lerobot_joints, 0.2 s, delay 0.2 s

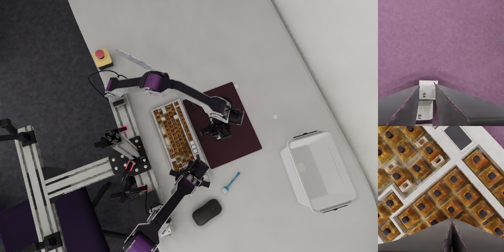R joints 31 78 27 -23 -5 -18, 188 -161 34, 17 21 -96, 77 -64 0, 0. L joints -37 138 105 -47 16 51, 368 -46 25, -2 -32 -95, -100 -1 2, 14. Camera 149 -227 1201, 9 22 -97, 93 -36 0
{"right_j1.pos": 31.1, "right_j2.pos": 78.3, "right_j3.pos": 27.3, "right_j4.pos": -23.3, "right_j5.pos": -5.0, "right_j6.pos": -18.1, "right_grip.pos": 0, "left_j1.pos": -37.1, "left_j2.pos": 138.2, "left_j3.pos": 105.1, "left_j4.pos": -46.8, "left_j5.pos": 16.1, "left_j6.pos": 51.5, "left_grip.pos": 16}

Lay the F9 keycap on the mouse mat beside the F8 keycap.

{"right_j1.pos": 31.1, "right_j2.pos": 78.3, "right_j3.pos": 27.3, "right_j4.pos": -23.3, "right_j5.pos": -5.0, "right_j6.pos": -18.1, "right_grip.pos": 0, "left_j1.pos": -37.0, "left_j2.pos": 138.7, "left_j3.pos": 105.4, "left_j4.pos": -45.3, "left_j5.pos": 16.4, "left_j6.pos": 51.7, "left_grip.pos": 0}
